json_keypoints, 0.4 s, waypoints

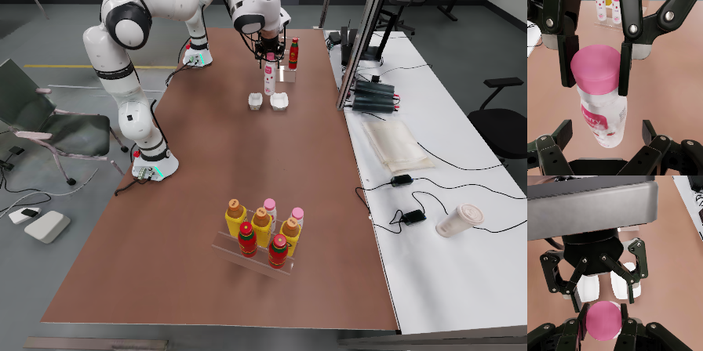R 529 -129 381, 5 54 -84, 99 -11 -1, 39. L 523 -106 309, 2 -70 -71, -100 -4 0, 82. Camera 534 -1246 930, -2 59 -80, 100 4 0
{"right": {"points": [522.4, -193.1, 481.9, 499.0, -125.7, 381.0, 558.1, -132.0, 380.6]}, "left": {"points": [520.5, -22.5, 394.4, 472.7, -108.3, 308.8, 574.2, -104.5, 308.5]}}

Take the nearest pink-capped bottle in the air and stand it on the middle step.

{"right": {"points": [520.8, -193.8, 482.1, 516.9, -128.6, 380.9, 537.2, -130.8, 380.8]}, "left": {"points": [527.4, -57.4, 393.5, 479.4, -143.4, 308.0, 581.5, -139.5, 307.8]}}
